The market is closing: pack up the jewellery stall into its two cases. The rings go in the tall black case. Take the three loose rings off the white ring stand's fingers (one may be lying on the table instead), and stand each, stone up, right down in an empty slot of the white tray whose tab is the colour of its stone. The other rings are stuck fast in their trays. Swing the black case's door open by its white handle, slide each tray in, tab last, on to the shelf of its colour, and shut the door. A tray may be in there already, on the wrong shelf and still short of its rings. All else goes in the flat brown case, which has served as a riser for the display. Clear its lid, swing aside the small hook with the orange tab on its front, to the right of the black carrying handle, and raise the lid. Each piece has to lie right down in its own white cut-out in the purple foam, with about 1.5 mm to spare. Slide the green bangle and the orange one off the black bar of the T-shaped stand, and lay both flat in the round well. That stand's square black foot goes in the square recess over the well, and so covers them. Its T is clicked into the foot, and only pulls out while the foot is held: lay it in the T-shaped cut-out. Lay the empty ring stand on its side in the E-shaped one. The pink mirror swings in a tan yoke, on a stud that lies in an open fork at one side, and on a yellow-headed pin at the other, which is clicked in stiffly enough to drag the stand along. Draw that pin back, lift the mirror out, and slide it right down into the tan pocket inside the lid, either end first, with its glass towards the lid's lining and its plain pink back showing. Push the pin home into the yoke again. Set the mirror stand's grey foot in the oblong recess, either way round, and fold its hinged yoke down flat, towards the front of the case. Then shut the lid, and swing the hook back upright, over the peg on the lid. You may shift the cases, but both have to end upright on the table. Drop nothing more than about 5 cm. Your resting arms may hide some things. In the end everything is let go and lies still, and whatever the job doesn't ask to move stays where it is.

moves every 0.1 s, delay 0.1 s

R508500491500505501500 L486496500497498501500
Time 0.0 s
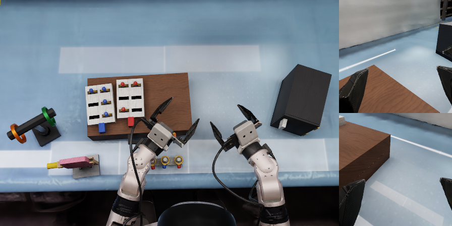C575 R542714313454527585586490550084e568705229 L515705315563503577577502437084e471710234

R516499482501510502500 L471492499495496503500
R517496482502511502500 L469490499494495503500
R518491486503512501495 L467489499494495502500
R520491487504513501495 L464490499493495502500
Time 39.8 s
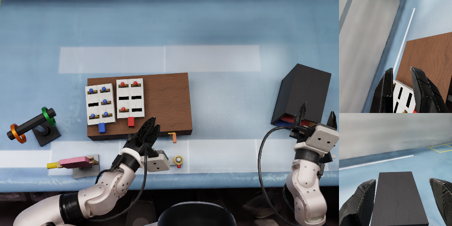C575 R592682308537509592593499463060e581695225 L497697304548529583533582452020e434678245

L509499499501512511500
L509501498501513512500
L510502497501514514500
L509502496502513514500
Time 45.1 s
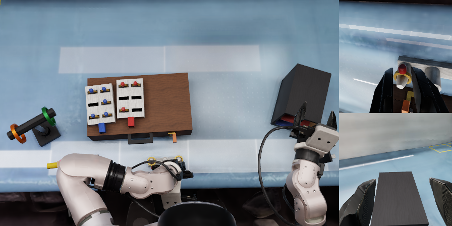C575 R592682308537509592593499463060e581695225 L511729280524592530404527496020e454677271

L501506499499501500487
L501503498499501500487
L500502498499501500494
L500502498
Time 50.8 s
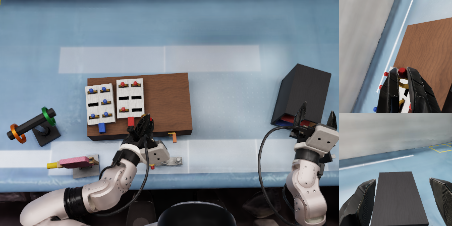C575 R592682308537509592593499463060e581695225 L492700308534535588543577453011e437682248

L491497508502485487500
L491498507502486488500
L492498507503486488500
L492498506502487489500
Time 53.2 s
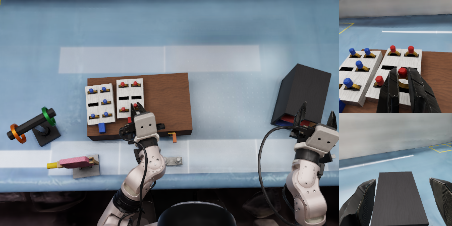C575 R592682308537509592593499463060e581695225 L481706319470528591595508529011e469709243

L502496500
L502496500
L503496500
L503496500
L503497500
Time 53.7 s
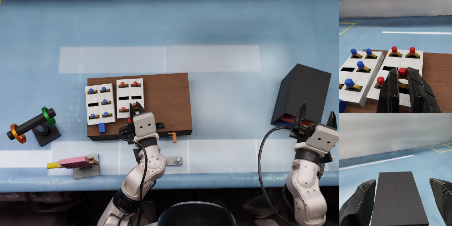C575 R592682308537509592593499463060e581695225 L481706319469527591595508530011e469709243

L502498500
hold
hold
hold
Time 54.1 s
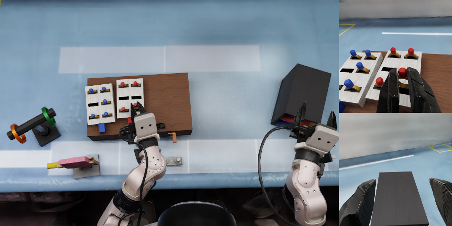C575 R592682308537509592593499463060e581695225 L481705319469526592595508530011e469709243

hold
L500503499500499501500
L500505498500497502500
L499506498499497502500
L499506498
L499507499
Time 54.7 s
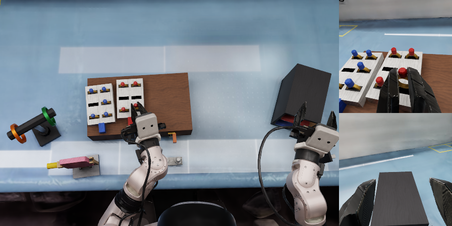C575 R592682308537509592593499463060e581695225 L481705318467525591594509532011e470709242

L500510499
L500512499
L500512499
L500509500
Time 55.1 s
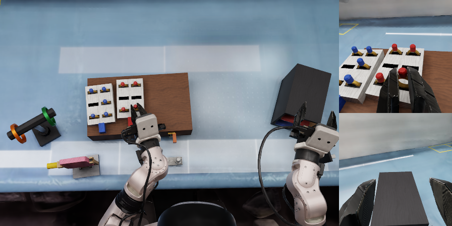C575 R592682308537509592593499463060e581695225 L481708318466525591594509533011e470709242

L500509500
L499510499
L499509499
L499506499
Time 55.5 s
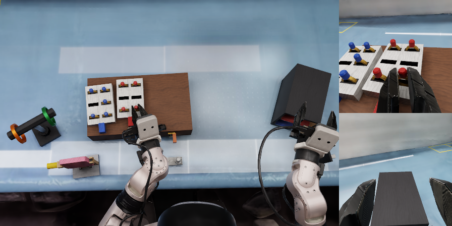C575 R592682308537509592593499463060e581695225 L481710318466526591594509533011e470709241

L500503499
L500503499
L499503499
L499503499
L499503499
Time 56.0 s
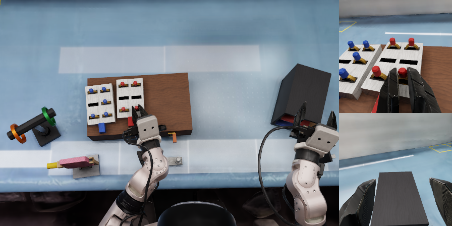C575 R592682308537509592593499463060e581695225 L482711318466526591594509532011e470709241

L500502500
hold
L500501500500500500510
L500501500500501500510
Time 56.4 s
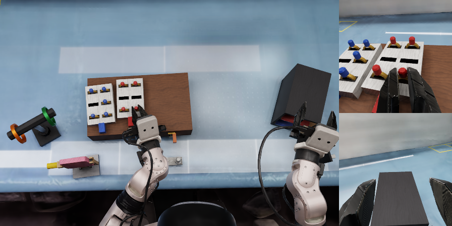C575 R592682308537509592593499463060e581695225 L481711318466526590594509533012e470709240

L500500500500501500507
hold
hold
hold
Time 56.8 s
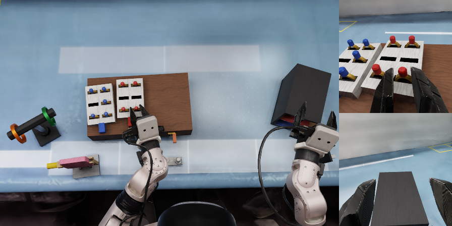C575 R592682308537509592593499463060e581695225 L481711318467526591594510532019e470709240

hold
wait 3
L502491494
L504481487500501502500
L504481488500505505500
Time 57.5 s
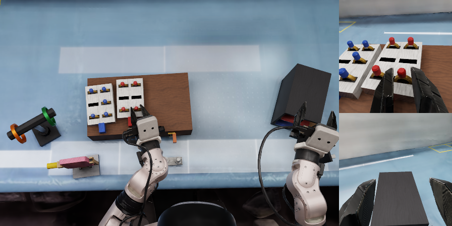C575 R592682308537509592593499463060e581695225 L482709317467526591595509531019e469709240

L504488492500509508500
L502495496500512510500
L503497497500513510500
L503497498500513510500
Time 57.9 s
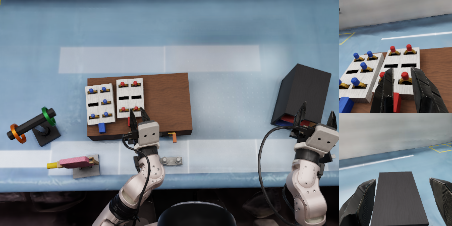C575 R592682308537509592593499463060e581695225 L482705315475522594596519521019e465708240

L504497497500512510500
L503497497500512510500
L503497496500513510500
L503496497501513511500
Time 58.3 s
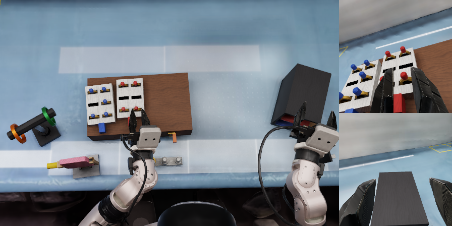C575 R592682308537509592593499463060e581695225 L483704313489520597594533504019e456705239

L503496496501513511500
L503496497501512511500
L502495497502511510500
L502495497502511510500
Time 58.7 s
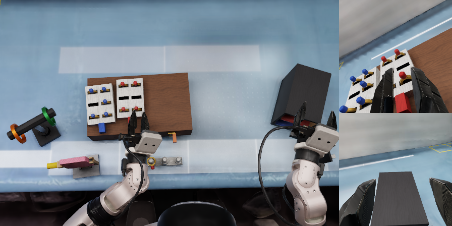C575 R592682308537509592593499463060e581695225 L485704312501519598590544491019e449701239

L502493497502512510500
L502494497502512510500
L502494497502511510500
L502494497503511510500
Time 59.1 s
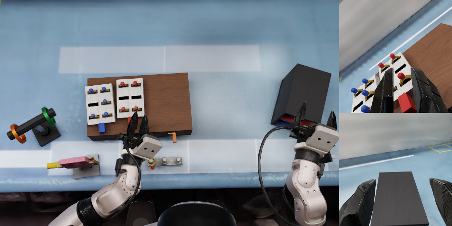C575 R592682308537509592593499463060e581695225 L486703310513520597581554478019e443695239

L502493497502511510500
L502493497503512511500
L503493497503512511500
L503492497503512511500
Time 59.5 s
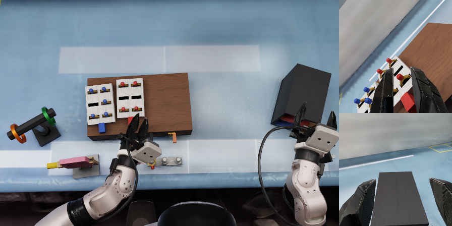C575 R592682308537509592593499463060e581695225 L487702308525522594569564467019e438689239

L503492497503512511500
L503492497503513511500
L503493497503513511500
L503493498503513511500
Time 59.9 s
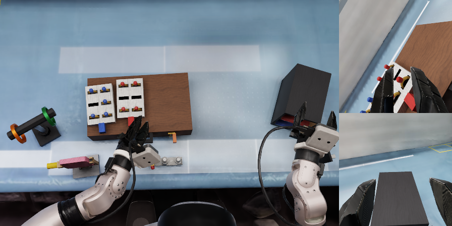C575 R592682308537509592593499463060e581695225 L488701306538526589552573456019e434680239

L503493498503512511500
L502494498503511511500
L502494498503511511500
L502494498503512511500
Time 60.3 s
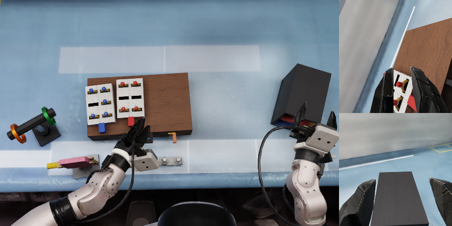C575 R592682308537509592593499463060e581695225 L490700304547530583538578451019e432674239

L501494498503512511500
L502495497503513512500
L503494496504515514500
L502494497504514514500
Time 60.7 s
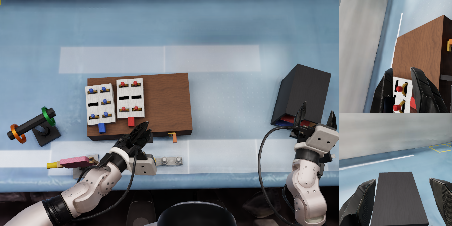C575 R592682308537509592593499463060e581695225 L492700301556536575519582447019e431668239

L501496497503512513500
L500499497502511514500
L499501496501511517500
L498503496501510518500
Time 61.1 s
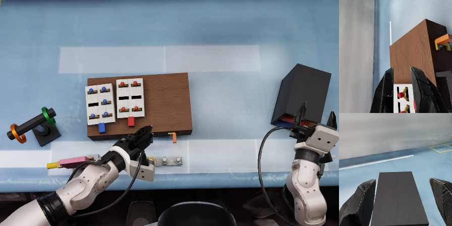C575 R592682308537509592593499463060e581695225 L493700298561544566497584446019e431664239

L498505496500508517500
L497506496500507516500
L496506497500506516500
L497506496499507516500
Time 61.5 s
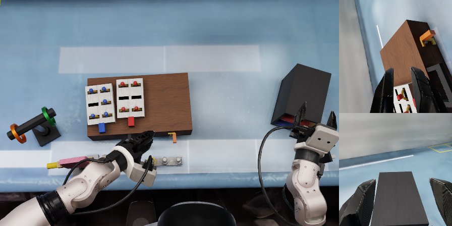C575 R592682308537509592593499463060e581695225 L494702295559557557475580446019e431663241

L497507496499507516500
L497507496499506515500
L497508496500506515500
L497507496500506516500
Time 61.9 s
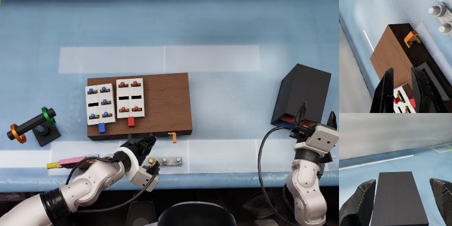C575 R592682308537509592593499463060e581695225 L494705292553569550456572447019e432664243

L497508496500506516500
L496508497499506516500
L496508497499506515500
L496508497499506515500
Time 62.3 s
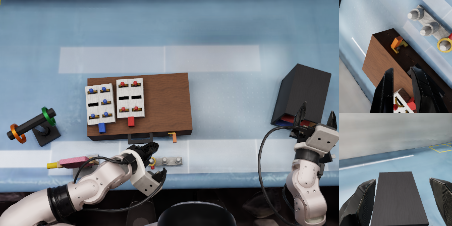C575 R592682308537509592593499463060e581695225 L495708289545578543438562451019e433667247

L496509496499506515500
L496509496500506515500
L496509497500505515500
L496510496500506515500
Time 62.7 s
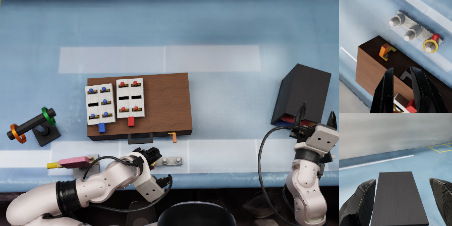C575 R592682308537509592593499463060e581695225 L494711285534586537424549457019e435670251

L497510496499506515500
L496511496499506516500e511513515
L497511496499506516500
L496511497500505516500
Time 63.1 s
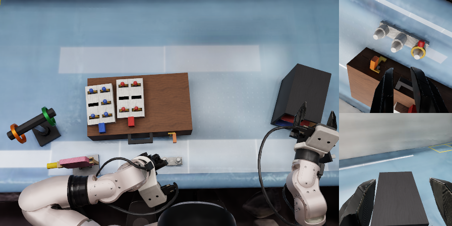C575 R592682308537509592593499463060e581695225 L495715282522592531413533464019e439674257

L495511498500506516500
L496511497500505515500
L496511498500504513500
L497509499501503510500e510494514
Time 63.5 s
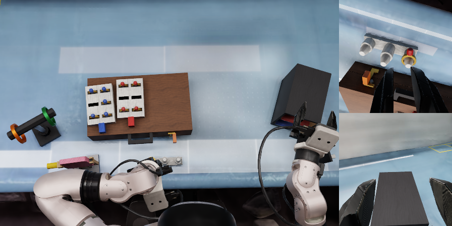C575 R592682308537509592593499463060e581695225 L494719279508596528405516472019e444677262

L496507501501502508500e508489513
L497507500500502507500
L498509497499502506500
L499507500500502506500
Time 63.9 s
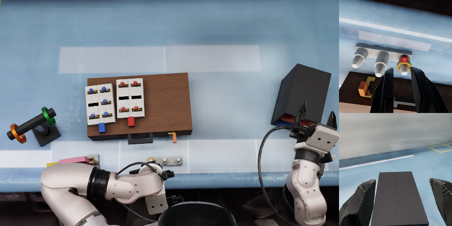C575 R592682308537509592593499463060e581695225 L493722277500596527403507477019e447676266

L499505502501501506500e510493511
L500502504502500504500e508491510
L499501504
L499502502
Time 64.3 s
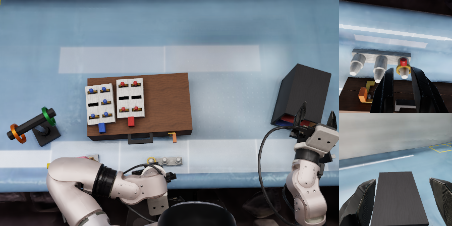C575 R592682308537509592593499463060e581695225 L493724277495596528402500480019e450675269

L501500504
L501499504
L501499504
L501499504
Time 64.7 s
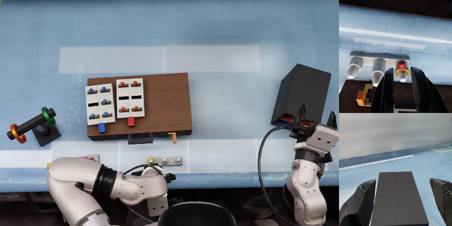C575 R592682308537509592593499463060e581695225 L493724276494596527402500480019e450675269

L501499503
L501499502
L500499502
hold
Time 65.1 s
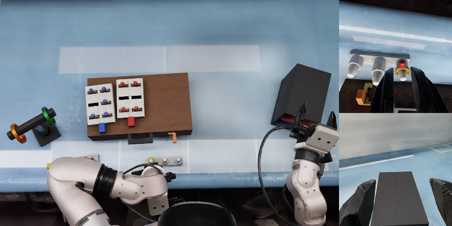C575 R592682308537509592593499463060e581695225 L493724277494596527402500479019e450675269

hold
hold
L498504502
L497509504
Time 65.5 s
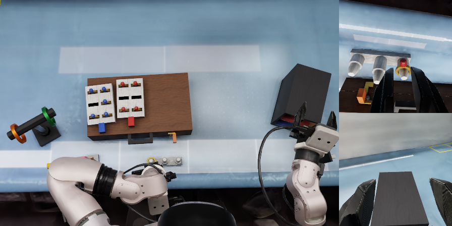C575 R592682308537509592593499463060e581695225 L493724277495596528402501479019e450675269

L497512504
L497513502e501495503
L499511501e503493504
L498511500
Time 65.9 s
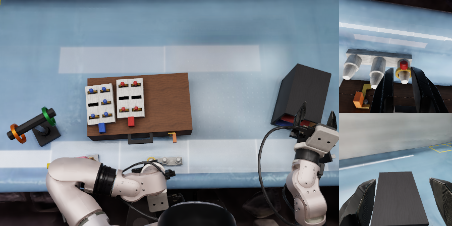C575 R592682308537509592593499463060e581695225 L493727280495595530402501479019e450674269

L498512498
L498510500
L499508499
L500506498498501500488
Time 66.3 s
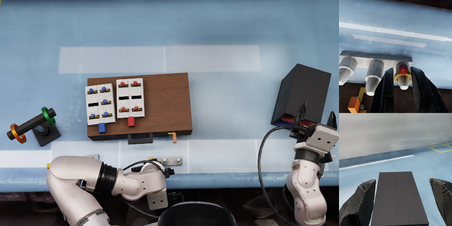C575 R592682308537509592593499463060e581695225 L492730280494595529402501478019e450673270

L501504497498501500488e503495504
L500503497498500500494e503495504
L499502496
L499502496
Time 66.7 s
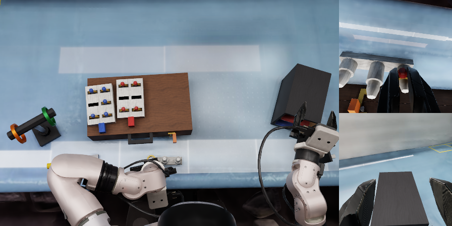C575 R592682308537509592593499463060e581695225 L493730281495596529402501479010e451672270

L499502496
L499502496
L499502496
L499502497
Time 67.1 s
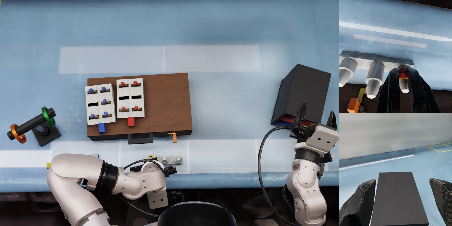C575 R592682308537509592593499463060e581695225 L493730281495596529402502478010e451672270

L499502497
L499502497
L499501497
L500501498
L500501498
L500502498
L500501498
L500501498
L500501498
L500501498
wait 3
L500491499
L500482498
L500472504501498498500
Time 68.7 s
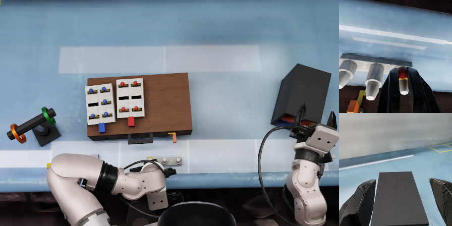C575 R592682308537509592593499463060e581695225 L492730279495596526402500479010e450671270

L502468512504495494500
L500470518504490489500
L500473522505487485500e482479486
L499476526506485483500e482482483
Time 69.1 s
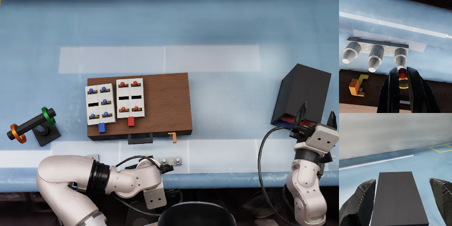C575 R592682308537509592593499463060e581695225 L490720282500596526405508469010e446666267

L500478525506484483500
L499480524505484483500
L499481525506484483500
L498482524506485485500
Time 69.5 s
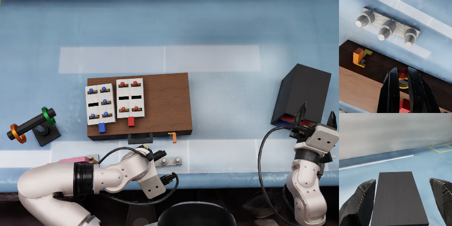C575 R592682308537509592593499463060e581695225 L490716287511595529414524455010e441662262

L499483522506487486500
L498484521506488488500
L497485521506487488500
L497485521506488488500
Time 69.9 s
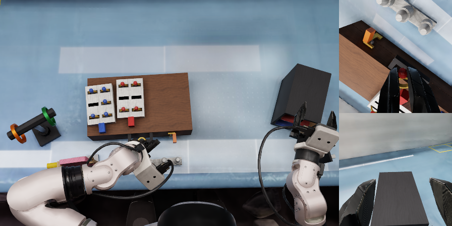C575 R592682308537509592593499463060e581695225 L489712292522591534428539442010e437660257

L495485521506487488500
L495484521506487489500
L496484521506487489500
L496485521506487489500
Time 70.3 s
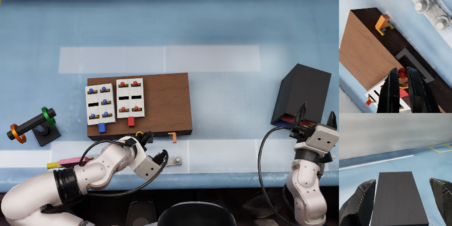C575 R592682308537509592593499463060e581695225 L488710295528588539440548435010e436660254

L494486521506486488500
L494485521506486488500
L493484521506486489500
L493485520506487489500
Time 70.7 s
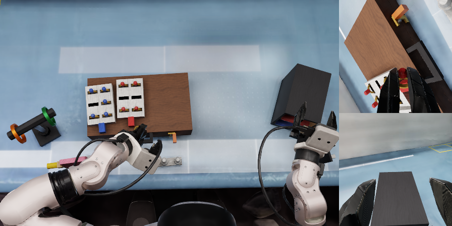C575 R592682308537509592593499463060e581695225 L487707300534582546460557428010e435660252

L493486520506487489500
L493486520506486488500
L493485520506486488500
L492485519506486489500
